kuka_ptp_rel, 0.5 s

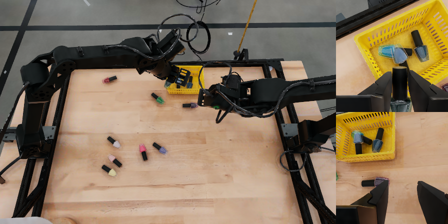R joints -9 86 55 -39 33 79, 146 -164 117, 59 19 -78, -1 -97 -24, 28. L joints 27 125 103 -39 -9 -32, 254 -12 98, 34 -36 -87, -52 -84 15, 14. Camera -197 13 742, 42 -1 -91, -2 -100 0

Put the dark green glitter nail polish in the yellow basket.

R: GRIP(28.5)
L: PTP_REL {A1 -0.55, A2 14.85, A3 23.00, A4 -1.88, A5 -1.59, A6 -5.00}
L: GRIP(0.0)
